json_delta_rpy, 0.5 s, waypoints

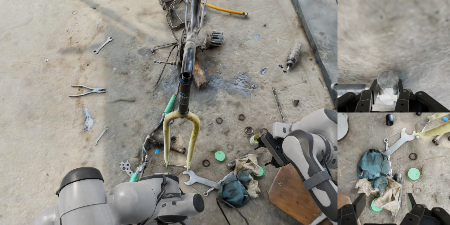R 412 -374 279, -21 28 -94, 80 60 0, 70. L 102 52 33, -24 50 -83, -93 -38 3, 36. Camera 163 -11 1253, 37 6 -93, 16 -99 0

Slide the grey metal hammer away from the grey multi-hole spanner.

{"right": {"position": {"x": 0.1, "y": 0.2, "z": 0.2}, "grip": 0.79}, "left": {"position": {"x": -0.3, "y": -0.7, "z": -10.7}, "rotation": {"roll": 1.3, "pitch": -1.4, "yaw": -1.5}, "grip": 0.00}}
